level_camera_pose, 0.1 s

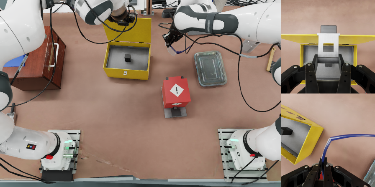R 123 831 575, -25 96 -10, 90 27 35, 8. L -119 684 610, 2 94 34, 100 1 -9, 45. Camera 1038, -4 95 32, 100 5 0
R531708394475596490590527535008 L470671403502594534600501491045

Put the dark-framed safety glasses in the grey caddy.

R531708394475596490590527535000 L472669407503592539600500492005
